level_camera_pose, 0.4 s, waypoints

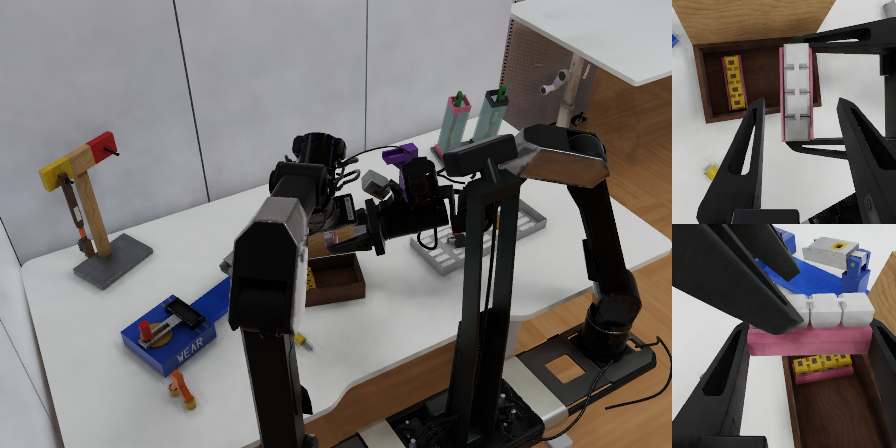R -14 776 887, -97 22 -9, -7 10 99, 64. L -25 743 872, 11 80 59, 98 -19 8, 44. Camera 922, -1 65 76, 100 1 0
R496694472403522491493510599064 L494686468511580559598481508044

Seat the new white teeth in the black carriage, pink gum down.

R496694472403522491493510599053 L494693471511581557598480509046
